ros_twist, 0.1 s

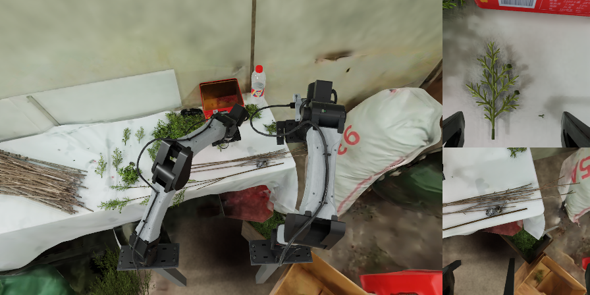R 272 -273 309, 46 1 -89, -1 -100 -2, 98. L 458 -51 73, 50 9 -86, 21 -98 2, 75. Camera -192 -45 938, 57 1 -82, -3 -100 -3

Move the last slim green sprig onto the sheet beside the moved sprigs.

right_twist: {linear: {x: 0.000, y: 0.000, z: 0.000}, angular: {x: 0.01, y: 0.00, z: -0.02}}
right_gripper: {position: 0.098}
left_twist: {linear: {x: 0.026, y: 0.025, z: -0.057}, angular: {x: 0.01, y: 0.01, z: -0.03}}
left_gripper: {position: 0.075}
